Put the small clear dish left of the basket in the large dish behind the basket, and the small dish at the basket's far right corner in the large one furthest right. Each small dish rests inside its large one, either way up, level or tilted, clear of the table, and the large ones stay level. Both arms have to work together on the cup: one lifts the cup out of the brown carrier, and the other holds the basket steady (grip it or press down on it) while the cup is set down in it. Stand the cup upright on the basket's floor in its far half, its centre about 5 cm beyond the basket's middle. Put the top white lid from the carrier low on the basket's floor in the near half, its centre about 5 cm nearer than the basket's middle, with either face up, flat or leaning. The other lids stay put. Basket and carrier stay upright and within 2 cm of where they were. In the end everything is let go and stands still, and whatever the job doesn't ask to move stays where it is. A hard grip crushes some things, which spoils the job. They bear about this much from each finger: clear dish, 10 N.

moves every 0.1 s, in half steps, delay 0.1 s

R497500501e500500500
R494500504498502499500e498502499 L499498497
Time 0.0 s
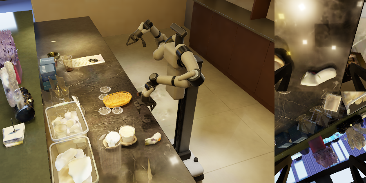C535 R481711708427562470503459409089e558738773 L516787600499600496593502537089e586699571

R485498512494504498500e496504500
R477496517491508497500e492504499
R467492526486512497500e488506498
R461492530484512496500e485508499
R453492534483514494500e482508498
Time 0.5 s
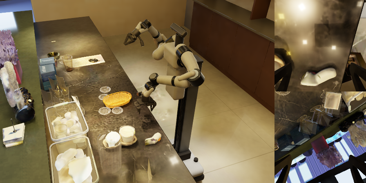C535 R476711711428562469497452412089e556739773 L516787600499600496593502537089e586699571

R450492537479514492500e478508496
R445498539477516492500e476510495
R438504546478518490500e474512495
R435508544477518487500e470512493
R433512543475518487500e469512493
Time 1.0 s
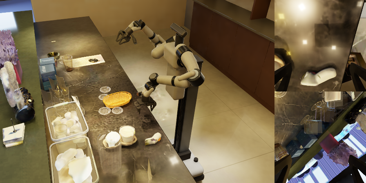C535 R462712720430563466481438424089e550742772 L516787600499600496593502537089e586699571

R431522543476520485500e469512491
R429530538476518483500e466512489
R429538531475518480500e462512488
R428546527476518478500e461512485
R429554519479516475500e459510485
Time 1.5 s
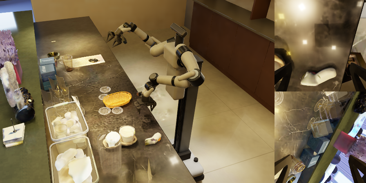C535 R444721729436567462458428444089e542745769 L516787600499600496593502537089e586699571

R431562507482514474500e457506484
R436566495484514475500e456506482
R440572484486512474500e456506480
R444576473489510472500e455502477
R451578465493508472500e455500477
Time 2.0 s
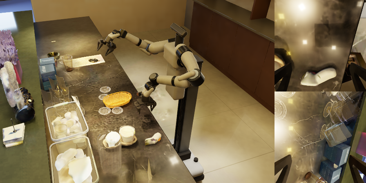C535 R428741727450576458435435461089e531746765 L516787600499600496593502537089e586699571

R459578455497508473500e456498475
R468578448499506474500e457496473
R475578442501502473500e457494471
R482574440505502474500e457490471
R491570437510500478500e462488471
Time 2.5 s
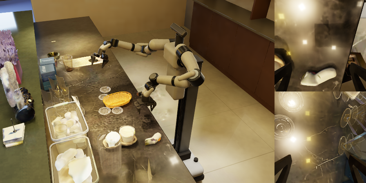C535 R420765714470586458418455465089e520746758 L516787600499600496593502537089e586699571

R498566435511498481500e464486472
R503566439514498480500e464486470
R507560445517498483500e466484470
R512550449518496485500e470482472
R514546456519494488500e471482474
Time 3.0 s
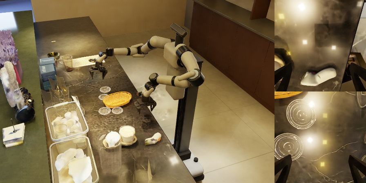C535 R422784699489594469412476459089e512742751 L516787600499600496593502537089e586699571

R516544463521494491500e475482476
R516540468522496493500e479482477
R516534474521496495500e480482478
R514528480518494496500e484484481
R511522487518496498500e485484484
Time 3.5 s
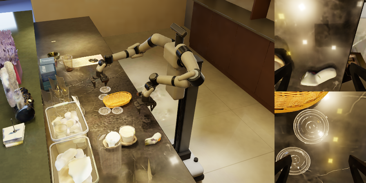C535 R428797690498599486413492451089e506738746 L516787600499600496593502537089e586699571

R512518492517496500500e488486485
R509514493515496499500e490488488
R506510496511498500500e492490488
R503506497508498501500e494494493
Re497496497
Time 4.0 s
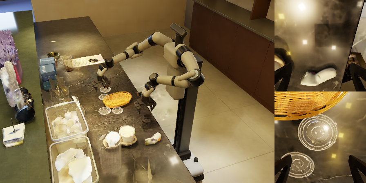C535 R431802688501600498415500448089e504736743 L516787600499600496593502537089e586699571

Re499498497
hold
hold
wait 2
R498528510
R497558520
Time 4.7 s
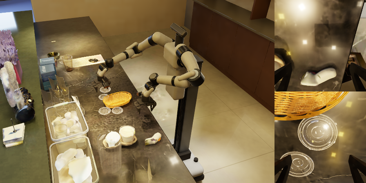C535 R430802688500600500415500448089e504735742 L516787600499600496593502537089e586699571

R497568525
R505548515
R504536500e497502490
R501534492e495502485
R501530492
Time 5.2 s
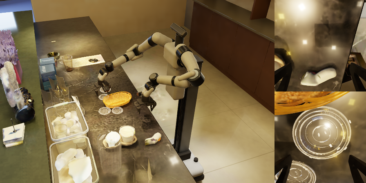C535 R430814692500600501414500448089e504738741 L516787600499600496593502537089e586699571

R509516482
R512506479
R513502477
R511500481
R511502483
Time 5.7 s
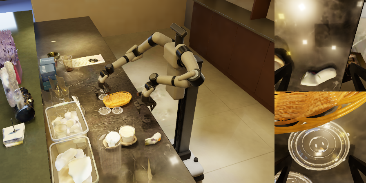C535 R431816689499600500415500448089e504739739 L516787600499600496593502537089e586699571

R512502485
R513504483
R512504485
R510504491e497494497
R508504495e496492499
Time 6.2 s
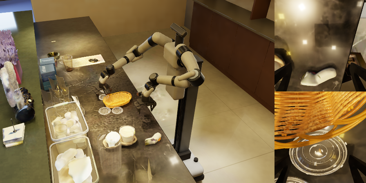C535 R433817686499600500415499448089e504739739 L516787600499600496593502537089e586699571

R503502497
R493494502
R496494500
hold
hold
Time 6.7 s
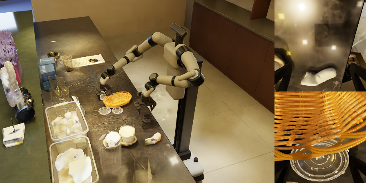C535 R435818685500600501415501447089e504739738 L516787600499600496593502537089e586699571

hold
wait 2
R500500500500500500491
R500500500500500500491
hold
hold
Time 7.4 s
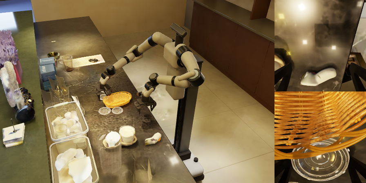C535 R434818685500600500415500447083e504739739 L516787600499600496593502537089e586699571

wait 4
R493476506
R489452513
R487436540
R494436562
R504464582
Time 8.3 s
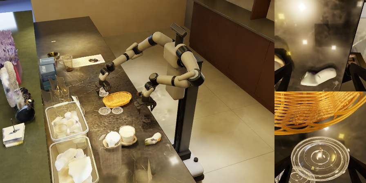C535 R433809689500600498415499447083e504735742 L516787600499600496593502537089e586699571

R507490579
R505500562
R508506535
R509510527e505486510
R504510523e503486510
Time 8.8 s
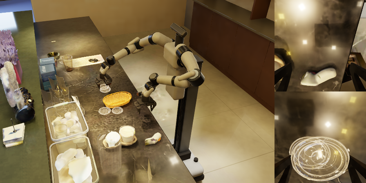C535 R433805703499600500415499448083e507728751 L516787600499600496593502537089e586699571

R506514530
R500508528
R502508522
R502508518
R503508520
